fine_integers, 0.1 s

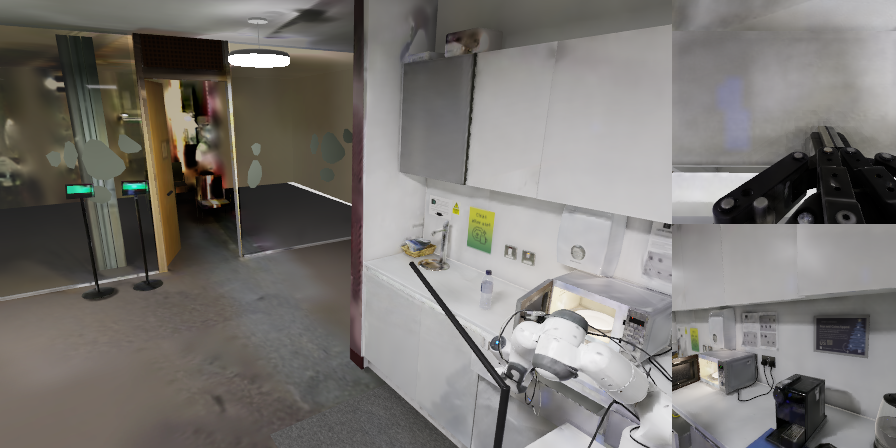R 498 -155 -77, 1 -67 -74, 100 3 -1, 0. Camera -409 1308 1060, 84 -47 -27, -49 -87 0
49797,-15526,-7725,17690,18195,-6854,0

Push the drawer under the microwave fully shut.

50515,-18536,-8024,17516,18280,-6634,1
